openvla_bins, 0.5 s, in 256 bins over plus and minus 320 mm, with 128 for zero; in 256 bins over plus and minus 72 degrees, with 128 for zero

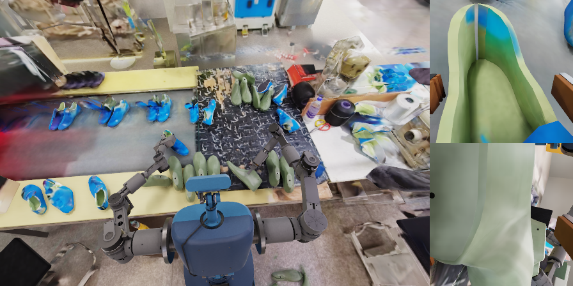R 214 180 1144, -60 80 4, -27 -15 -95, 67. L -337 -42 1360, -1 -43 90, 90 -40 -18, 68. Camera 1138, -3 -53 -85

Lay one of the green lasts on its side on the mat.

129 130 132 143 140 120 255 128 132 121 128 128 128 255
